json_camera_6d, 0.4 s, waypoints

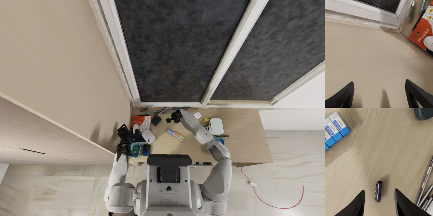R 117 115 1428, -18 36 92, -41 -87 26, 37. L -252 144 1037, -14 -51 85, 34 78 52, 65. Camera 1425, 0 -44 -90
{"right": {"position": [0.117, 0.115, 1.428], "rotation": [-0.893, 0.334, -0.303, -0.415, -0.871, 0.262], "gripper": 0.037}, "left": {"position": [-0.252, 0.144, 1.037], "rotation": [0.930, -0.362, -0.062, 0.339, 0.783, 0.521], "gripper": 0.065}}

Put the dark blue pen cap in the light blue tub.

{"right": {"position": [0.152, 0.100, 1.468], "rotation": [-0.931, 0.291, -0.219, -0.353, -0.871, 0.341], "gripper": 0.037}, "left": {"position": [-0.252, 0.145, 1.037], "rotation": [0.930, -0.362, -0.062, 0.340, 0.783, 0.521], "gripper": 0.065}}
